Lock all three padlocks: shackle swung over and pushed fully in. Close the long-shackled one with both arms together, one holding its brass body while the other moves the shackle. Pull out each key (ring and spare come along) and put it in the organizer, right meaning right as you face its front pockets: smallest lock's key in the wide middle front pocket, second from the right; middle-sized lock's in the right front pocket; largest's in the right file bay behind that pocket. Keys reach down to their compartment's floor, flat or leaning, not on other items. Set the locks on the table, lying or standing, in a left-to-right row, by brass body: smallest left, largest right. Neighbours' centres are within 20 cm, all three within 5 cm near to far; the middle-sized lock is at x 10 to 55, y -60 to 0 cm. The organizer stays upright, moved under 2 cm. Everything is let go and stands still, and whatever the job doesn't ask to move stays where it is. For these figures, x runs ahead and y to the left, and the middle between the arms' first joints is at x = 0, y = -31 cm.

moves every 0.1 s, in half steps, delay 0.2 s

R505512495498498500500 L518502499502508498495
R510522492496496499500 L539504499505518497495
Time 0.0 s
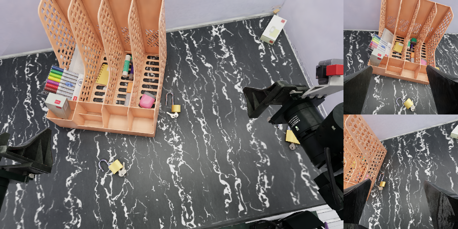C570 R547621308474524594593532517090 L424608279500511599598479502090

R538554482485502495500 L564520491505536481484
R561578474475508492500 L588524483506552465487
R587594466462516485490 L591532477500564441478
R600602462453520480490 L588532474493570424486
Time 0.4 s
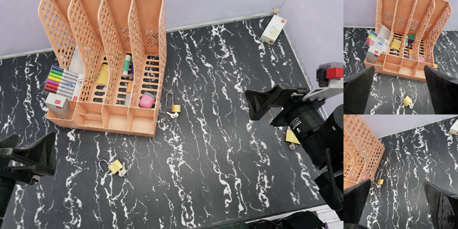C570 R552626306477529593594533513090 L429614278510513599596474494074

R610606462444522474486 L579540475476572413476
R616612463440522471493 L586548472463578406485
R619606470440520471492 L591556467448582404479
R620598476442518470500 L590560461437582406488
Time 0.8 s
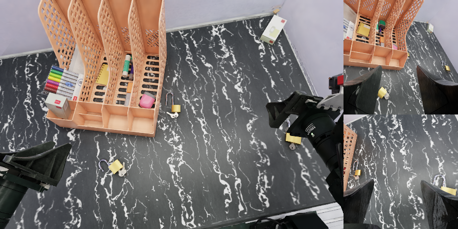C570 R570641302494552585597524492074 L437625277539514591576439477047

R610590486452512473500 L582554470437574418491
R598590495460506475500 L574548480441566431500
R570590492473500481500 L575548478452552449500
R547596486480496486500 L580550471464544461500
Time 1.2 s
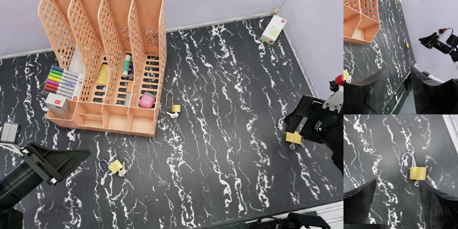C570 R587660299510575565597509475071 L448639276570517569535407487036

R525580484490496490500 L569536465478532474500
R514556492495496493500 L552526468485522481500
R511522506503496494500 L530506479494514489500
R510504514505498495500 L518494487499510492500
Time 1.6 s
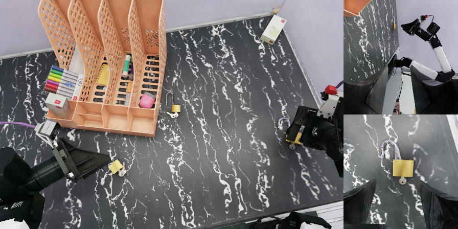C570 R591674294511583555597503476071 L458649272582517555519402501036

R510498512505498495500 L512492490501510494500
R507498507 L510494490501508496500
R507498505 L510498488499510496500
R507500505 L510498488499510496500
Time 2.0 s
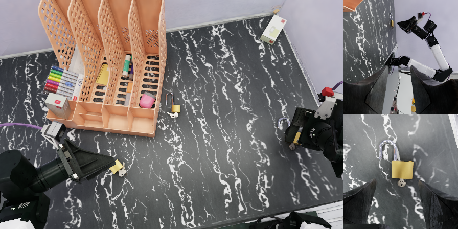C570 R592675295512582556597502477071 L459649272582515554518402501036

R506500503 L508498489499508496500
R506502501 L506500491498506498500
R504502499 L503500494
L503500496
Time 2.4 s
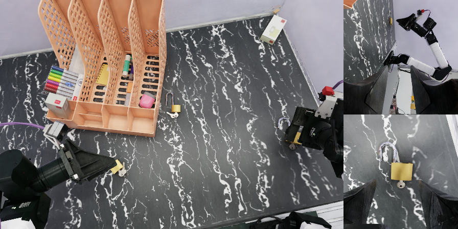C570 R592675296512581557597501477071 L460649271584514552516401501036

hold
hold
hold
hold
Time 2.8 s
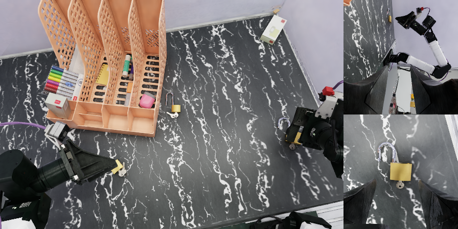C570 R593675296513581557597501477071 L461648270585514551516401500036

R504520503
R507540507500502500500
R510560510500504500500
R512566514
R511548520506504499500
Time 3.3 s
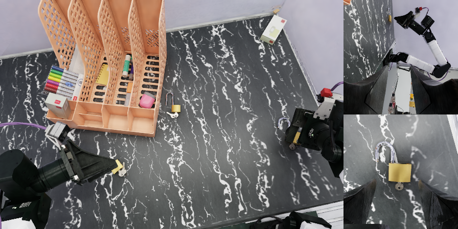C570 R593681295513583555597501476071 L461649270585514551516401502036

R510532524510502500500
R506508523511502498500
R504496521510500500500
R502492514508500499500
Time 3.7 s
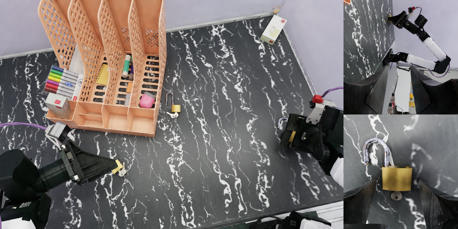C570 R595689296514583554597500475071 L461649270585514551516401502036

R499496508
R497498506
R497498504
R497498504
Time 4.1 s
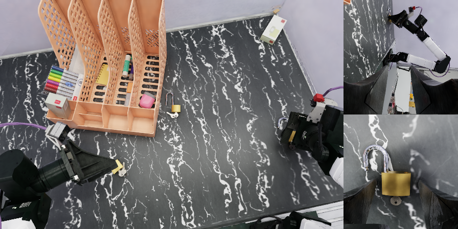C570 R595689297514581556597500475071 L461649270585514551516401502036

R498498502
hold
hold
R498498502500500502460
R498498502500500502460
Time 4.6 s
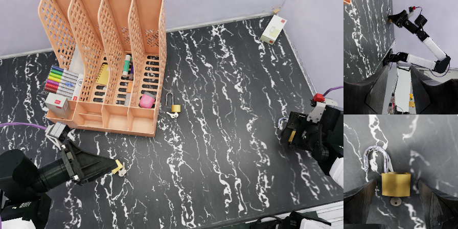C570 R595688298514581557597500475071 L461649270585514551516401502036

R498498502500500500460
R500498500500500500460
R500498500500500500460
R500498500500500500460
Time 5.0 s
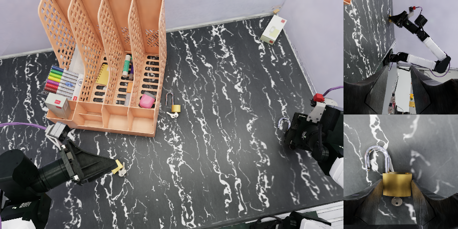C570 R595688298514581557597501475047 L461649270585514551516401502036

R496496485492500501490
R495492473485502504490
R489462472486502502490
R486432475487502502490
R446396493500486502490
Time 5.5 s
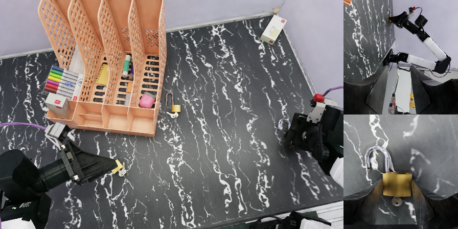C570 R594688295513584553597501475047 L460649270585514551516401501036

R410372515513472504490
R372390511515442507490
R359420494509422508490
R359450480503406507490
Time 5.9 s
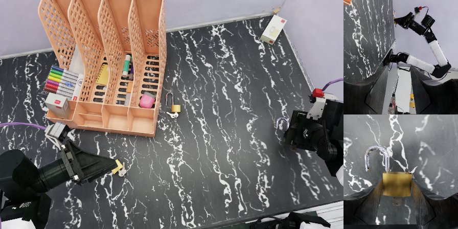C570 R584673296506582557599501488047 L460649270585514551516401501036

R362460476501396504490
R361452480505388505490
R358444486509384506490
R358444486509382508490
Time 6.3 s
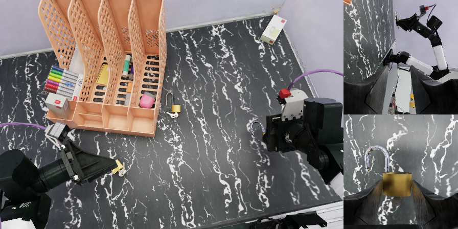C570 R563669291478583551594505533047 L460649270585514551516401501036

R357452480507380507490
R360456474505380509490
R361454468502380511490
R363452468502380511490 L507492507510500500500
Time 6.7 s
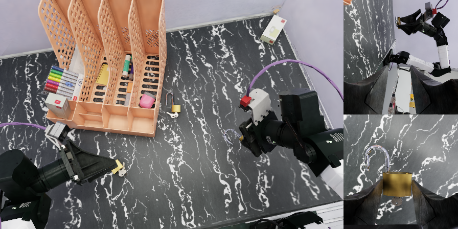C570 R543664288454583532563506577047 L460649270585514551516401501036

R365452469502380513490 L514486515518500501500
R360450476506384513490 L539488521519508497500
R357450482508390514490 L557496522514516490500
R366452479508412514490 L583520526495524483500
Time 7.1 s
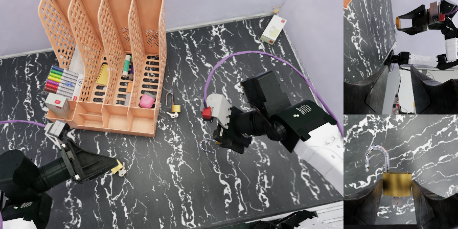C570 R524659287443582502513506599047 L463646272586511551517402492036

R378454475506434513490 L596530533480528476500
R416464469500460512490 L594526534477524478500
R442468470496476510490 L584518533479518482500
R468476474492486509490 L557504524486508487500
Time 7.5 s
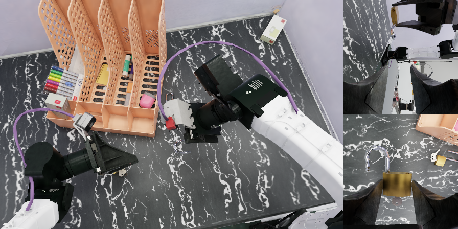C570 R505655287444582486476500597047 L478652275593507535509400497036

R481478481492490509490 L537496519491502492500
R486480485494494509490 L516498513493498495500
R489480484494494509490 L506504511492496497500
R487480483494494509490 L500510510492496497500
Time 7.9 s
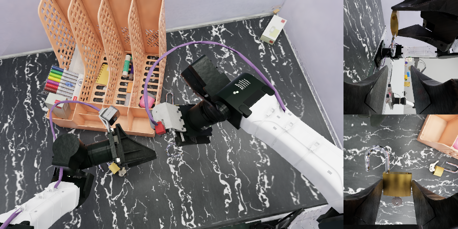C570 R502654286444582484473501596047 L486652276595504530504400499036

R486480485494494509490 L501512508492496499500
R488480488494494509490 L501514508492498499500
R490484490497494508490 L501512506492498499500
R493492493497496504490 L501512506492498499500
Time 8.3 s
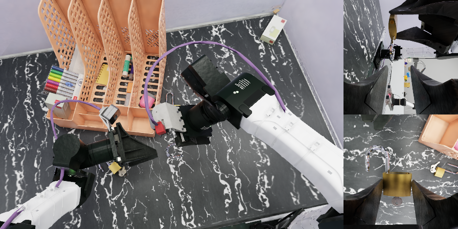C570 R501653285443580482472502596047 L486652277595503531504400499036

R499498494 L499506504
hold
hold
hold
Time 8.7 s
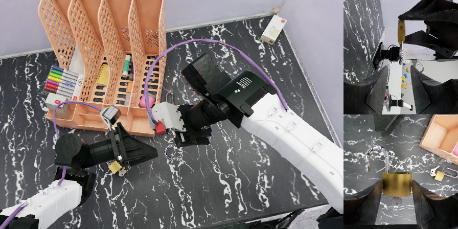C570 R501652284442579480471503596047 L486653278595504531503400503036

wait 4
L508500501
L516500503502500500500
L529498507504500501500
L537500510506500503500
L538502515
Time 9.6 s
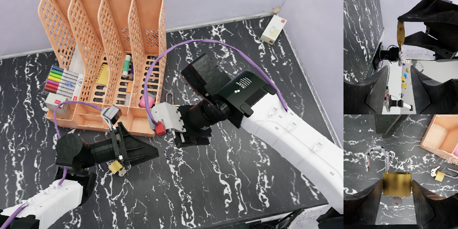C570 R501651284442579480471503596047 L488653278595503531503400502036

L536504514506498503500
L526510513
L518512511
L509510508
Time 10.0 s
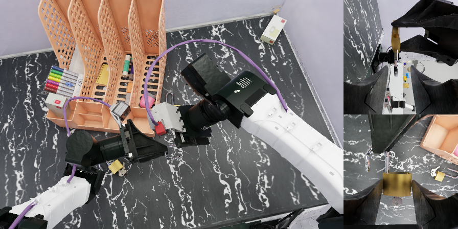C570 R501652284442579480471503596047 L494652279595502530503400499036

L505510507
L501510504
L502510502
L502510502
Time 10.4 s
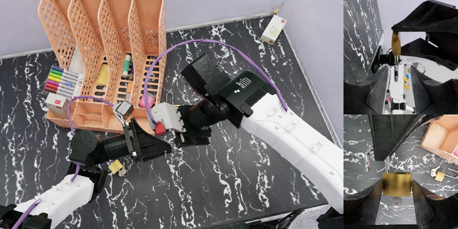C570 R501652284442579480471503596047 L495652280595502531503400499036

L502510500
L502510500
L500508500
L500504500
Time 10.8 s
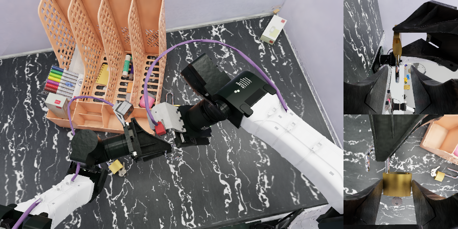C570 R501652284442579480471503596047 L495652280595503531504400499036

hold
hold
hold
hold
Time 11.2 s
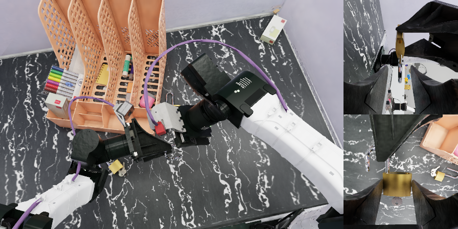C570 R501652284442579480471503596047 L495653280595504531505400499036

L500498500500500500464
L500498500500500500464
L500498500500500500477
L500498500500500500494
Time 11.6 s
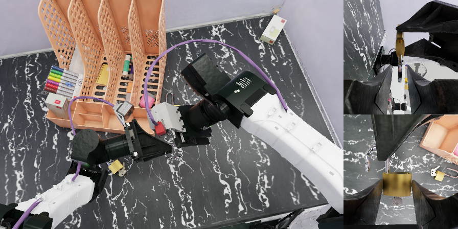C570 R501652284442579480471502596047 L495653280595504531505400499006

L500498498500500500494
L500498500500500500494
L494498497517502505494
L489498496535502510494
L485498493571504522494
L481498491602504532494
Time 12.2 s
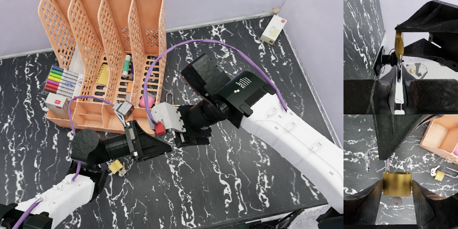C570 R501652284442579480471502596047 L495653281595504531506400494006

L486498489633506541494
L488500490654508549494
L490502490666508551494
R504502499 L491506492673506554494
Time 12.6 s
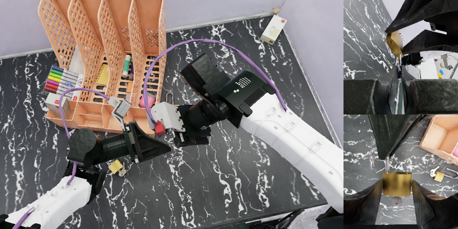C570 R500652284441578480471502596047 L494652281595503531520419445006

R509504497 L495508493675506554494
R509504497 L497510495675506554494
R506502499 L496510499677504557494
R504502499 L496510501679504557494
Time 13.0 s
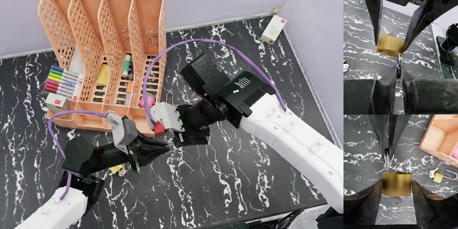C570 R500651284441578480470502595047 L494650280596502529529490405006

L493508503681502556494
L491506503683502556494
L489504502674502552494
L489504502662502548494
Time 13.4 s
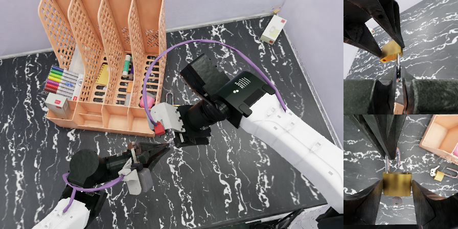C570 R501652284442579481471502596047 L495650279596504527517567428006

L491502503633500539494
R501500496 L494502501604500530494
R503500494 L496502499574498521494
R501500494 L498500502552498515494
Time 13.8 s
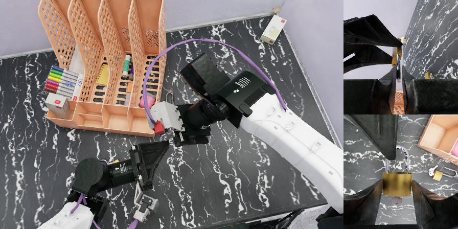C570 R500652285442579482471501596047 L495650279596505527498599487006

R501500494 L504500503531496509494
R499500494 L510500504517496505494
R501500494 L521502506514496502494
R501500494 L531502509510498502494
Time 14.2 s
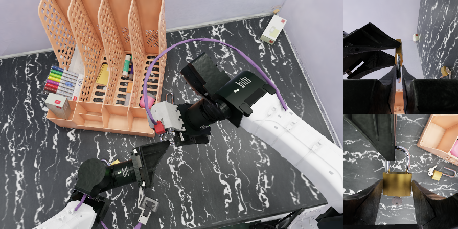C570 R500652285442579482470500595047 L496650279596506528492600504006

R499500494 L532502514514498502494
R499500496 L527502511515498505494
R495498493 L519500509519500505494
R490496490497500506490 L515498507519500505494
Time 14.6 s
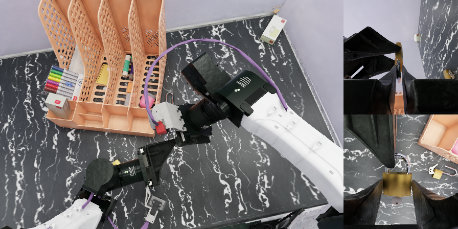C570 R502652285443580482471501596048 L500651280596506528492599507006

R488494490497500506490 L511498506518500503494
R486494487495498507490 L510498504516500503494
R486492487495498507490 L500496500514500502494
R486492487495498507490 L490494496512500502494
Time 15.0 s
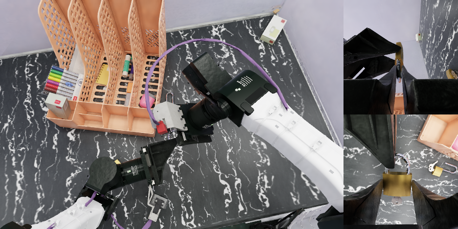C570 R503653286444581483471500596048 L501651281596506529491599511006

R486492487495498507490 L490494496510500502524
R486492487495498507490 L490496496510500502524
R488494490497498508490 L492496497508500501522
R506502513506500499490 L493496495
